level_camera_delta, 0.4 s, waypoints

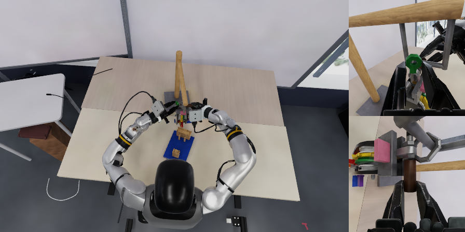R 106 810 509, -55 51 66, -5 -81 59, 16. L 22 769 487, 83 -3 56, 56 12 -82, 19. Camera 1041, 2 87 49, 100 -2 0

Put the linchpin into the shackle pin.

R500500500500500500484 L508494506505499496489
